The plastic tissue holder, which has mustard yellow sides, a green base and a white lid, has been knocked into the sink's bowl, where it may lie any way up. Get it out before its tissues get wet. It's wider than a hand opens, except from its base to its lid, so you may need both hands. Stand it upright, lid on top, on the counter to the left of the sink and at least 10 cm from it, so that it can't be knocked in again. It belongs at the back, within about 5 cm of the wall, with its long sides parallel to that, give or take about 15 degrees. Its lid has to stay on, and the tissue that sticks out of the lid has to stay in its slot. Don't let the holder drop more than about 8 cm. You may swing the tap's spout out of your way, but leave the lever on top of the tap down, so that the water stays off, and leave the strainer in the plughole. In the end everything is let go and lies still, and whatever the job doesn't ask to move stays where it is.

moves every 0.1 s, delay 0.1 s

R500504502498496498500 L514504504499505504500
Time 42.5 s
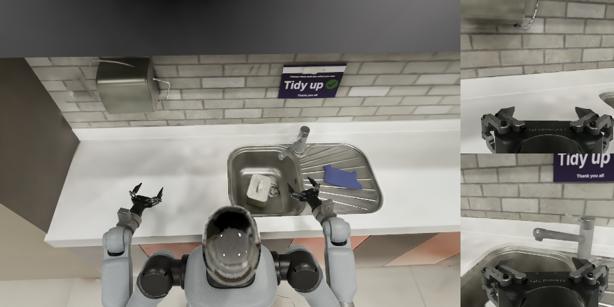C555 R576780407466527590594501535102e603789254 L412780400523526594597500477102e404788242

R500508504496493495500 L528507508498510509500
R503507504496495496500e534473505 L526506507498509507500e462476511
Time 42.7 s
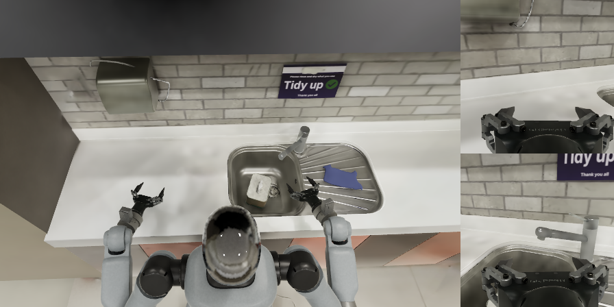C555 R576782407463530588592500539102e607786255 L417781401526528592596504471102e400785244

R503507504496494496492e537466505 L526507507498509507493e458470514
R502512503495492494492 L531511508497511510493
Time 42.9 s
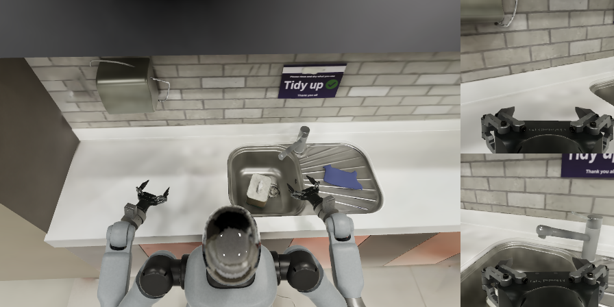C555 R576782408460533586590499543101e614781257 L422782403530531590594508466101e392781247

R504509504496494495494 L524508507497509508494
R503508504496494496494e526471510 L523507507497509507494e466475525
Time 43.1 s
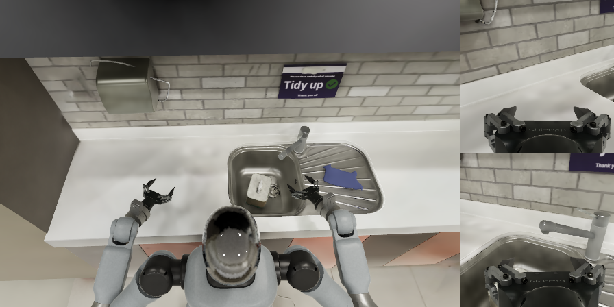C555 R576784409457537583588497547095e619776260 L428783404535535587590513459096e384776251

R502509504496493495495e531464513 L529509509497511509500e459465534
R503510503496495495500 L524508506498509508500
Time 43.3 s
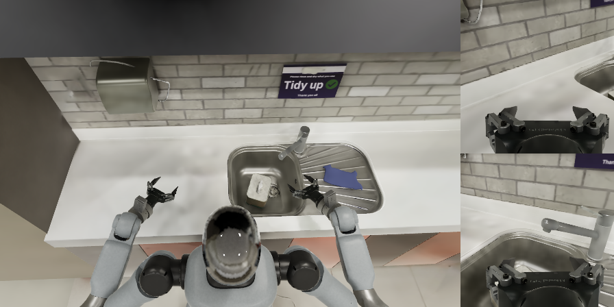C555 R576786409454540580585495552092e624771262 L433785407539539583586518452092e378771257

R502510503496494496495 L524507507498509507495
R502510504495492495500 L530509509497511509500e468461545
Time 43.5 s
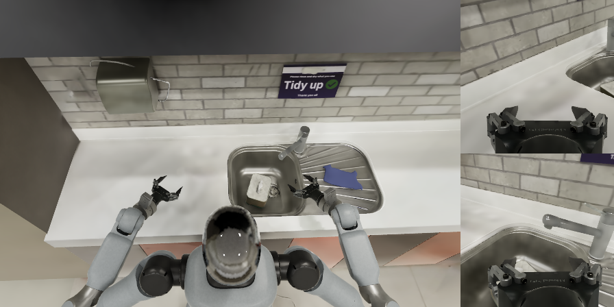C555 R576787410452543576583494555090e628766265 L438786408542542580582521446091e371764265

R503508505496494496500e519472515 L523507507498508508500e472459539
R503508505496494496495e519469516 L523508506498508508495
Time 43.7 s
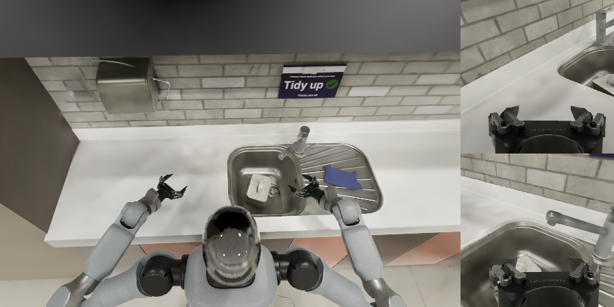C555 R576789411450546573580493560088e632761269 L443787410544546577576525441088e365757273

R502511504495493494500 L529511508497511509500
R503508504496495496500 L522506508498509508500
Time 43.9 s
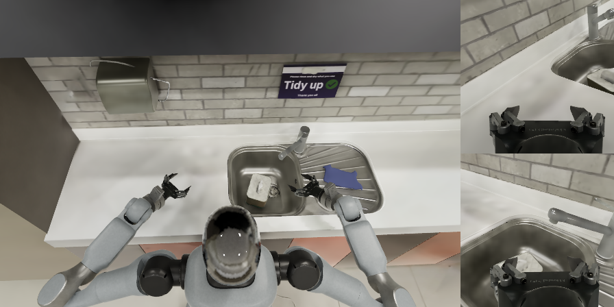C555 R576791411448551569577492564085e635756272 L450789412548550572570528434085e361747282

R502508503497494496495 L520509508498508508500
R502510504496492495500 L528510508497510509500
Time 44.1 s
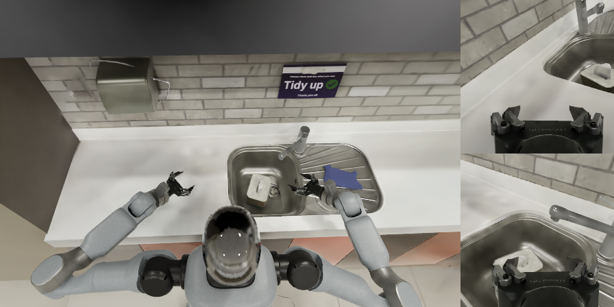C555 R576792412446553565574492567083e637752276 L455790413550553569565529430085e359728296

R502508504496494496500e511476519 L518510507498508510500e516425556
R503508504496495496495e510476520 L521510507498509509493e521460547
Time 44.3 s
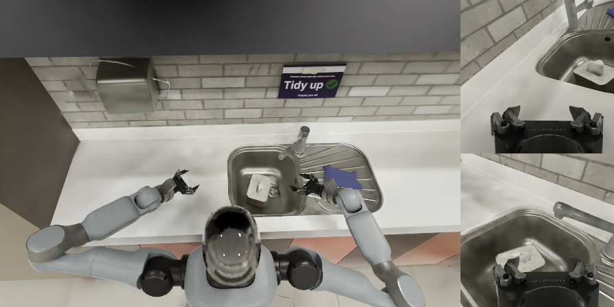C555 R576793413445557561570491571080e639748280 L460792415550558564558533425085e362711308

R502510504495493495495 L528510509497511509493
R502507504496494496500 L524504510499509507494
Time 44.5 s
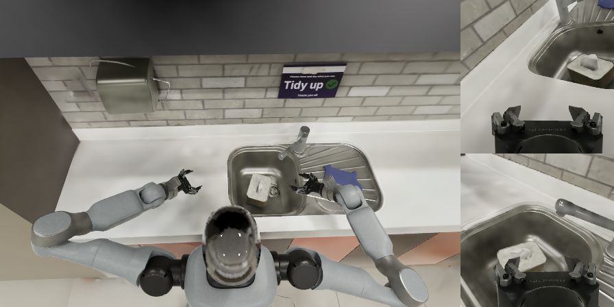C555 R576795413444560556566491575077e640744284 L466794416551563559550535420079e366703317

R503508504496494495495 L522506510499508508494
R502511503495492495500 L528508510497510510500
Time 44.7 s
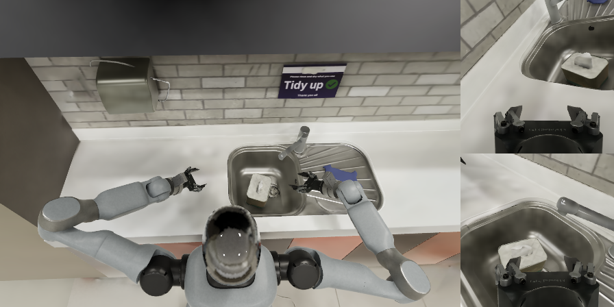C555 R577796414443564553562491578075e642740289 L470796418551566555544536417077e372697327

R502509504497494496500 L524504509498509507500
R503510504496495496495 L522505510499508507500
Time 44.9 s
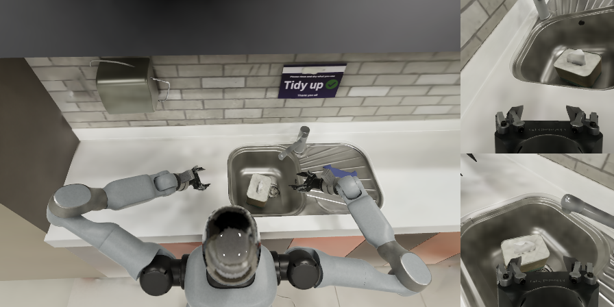C555 R577797415443566548558491581073e642736293 L476796420551570550535537414074e378693334

R502512503495493495495 L528509510498510509500
R502508504496494496500 L525504510499509507500
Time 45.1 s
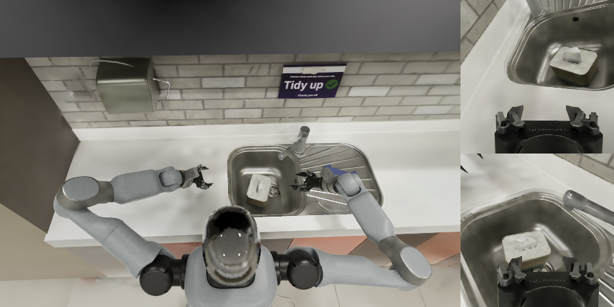C555 R577799415443570543554492584069e643732297 L481798421550574545526537411074e383690340

R503509504496494496495 L522504512499508507493
R502511503495492495500 L528507511497510510493
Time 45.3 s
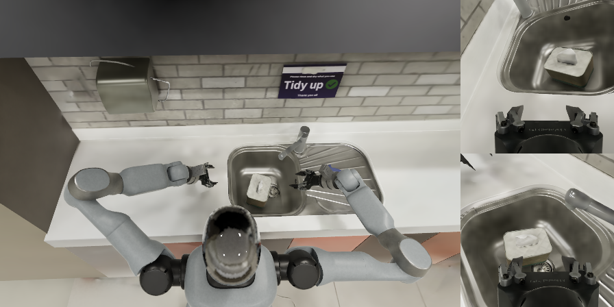C555 R577801416443572539550493586067e643728302 L485800423548577541520537409073e391687347

R502508504496494495500 L525503510499509507494
R502509504496495496495 L523504513499508507494e529500521
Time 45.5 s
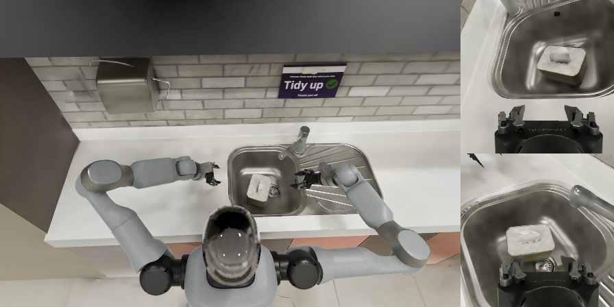C555 R577802417444575534545493589065e642725307 L492800425547580537510536407068e398686352

R501512503495493495495 L527509511497510510500e538501525
R502511503496494496500 L527503511499509507500
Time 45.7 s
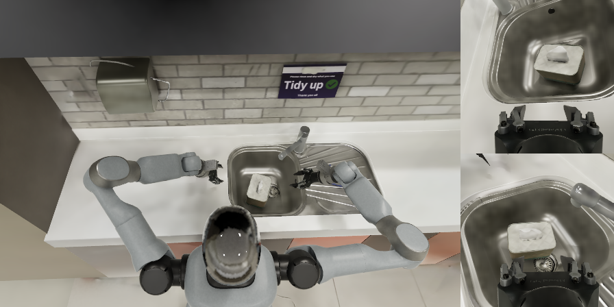C555 R577804417444578529540495591062e641722312 L497803425543585530501533406064e404686356

R499516505497494496495 L524503513500508507500
R497525505496493495500 L527507512498510509500
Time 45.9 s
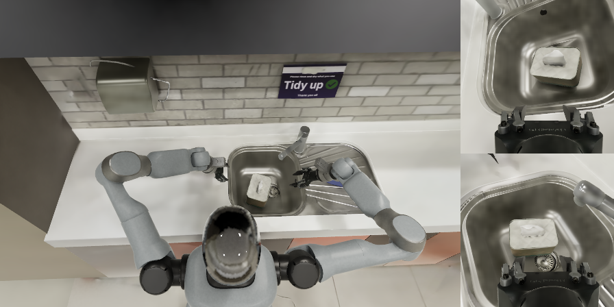C555 R577806418445580526536495593060e640718318 L501804428541587528494533406064e413686361

R497521504496495496500 L526504510499509507500
R497522504497498498500 L522507514500507506493
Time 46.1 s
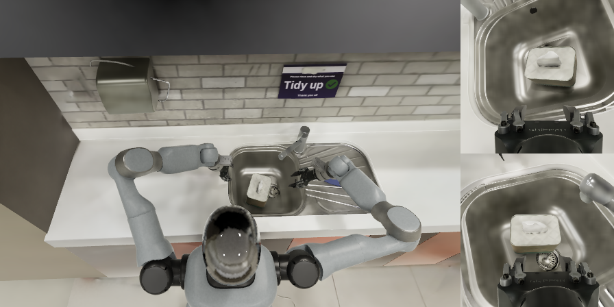C555 R576811419447582521532496595058e638716323 L507805429538590523485531406064e420686364

R494526504498499499500 L524516512498508507493
R493526502498498498500 L527517510498508507495e531523519
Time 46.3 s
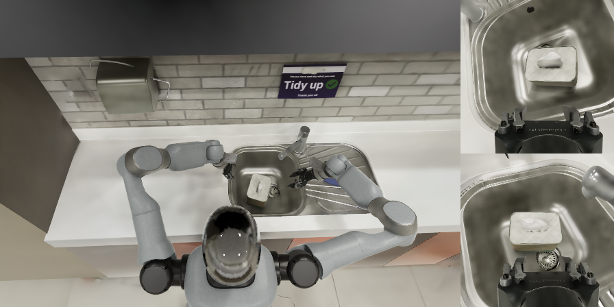C555 R574815420447582520531497595057e636716327 L512809430534592519478527406059e427688368

R493524502 L519520513500504504500e516530517
R492524503 L516527510500502501500
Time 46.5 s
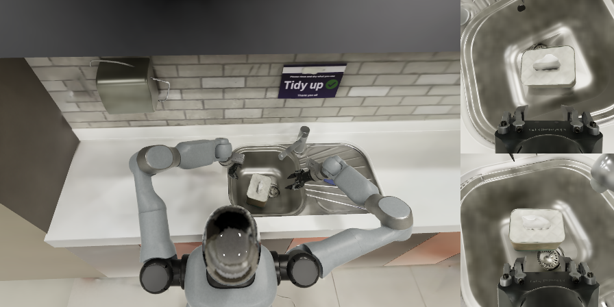C555 R573820421448583519530497595057e635716331 L516813433532593518473527407058e432693372

R492524502 L513531506499502502500
R495515502 L509519505
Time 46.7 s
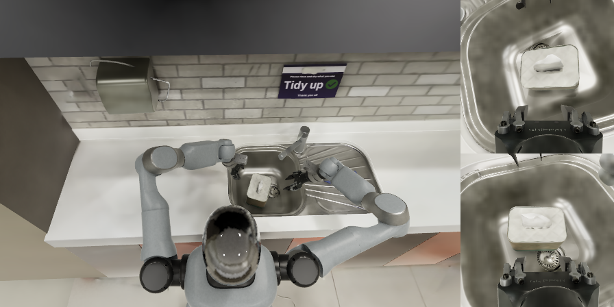C555 R571825421448583519530498595057e634717334 L519820434531594516471525408058e435698374

R496512502 L504515505e495524508
R496511503 L502516505e490527508
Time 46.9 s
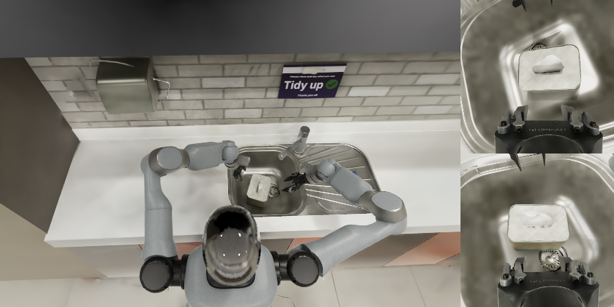C555 R570827421448583519530498595057e633717336 L519822435530594517470526408058e436703376

R496511501 L505517500
R497509502 L505511502
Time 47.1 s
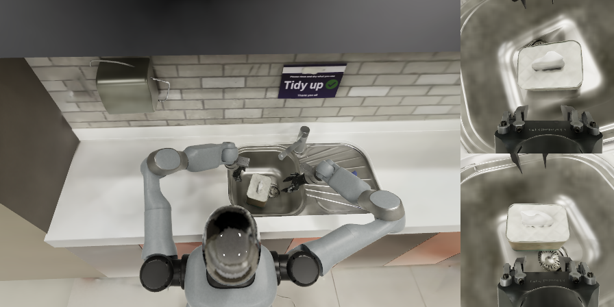C555 R570829421448583518530498595057e633718337 L520826435530594516471525408058e435707377

R497507503 L503509503
R498506502 L503508502e495515503
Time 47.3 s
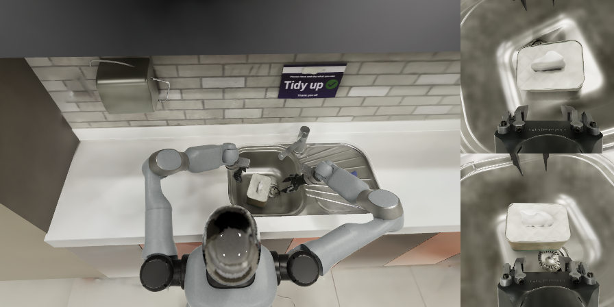C555 R569831422448583518530498595057e632718338 L521829436530594516471525408058e435710378

R498505502 L502507501e493516503
R498505502 L503507500
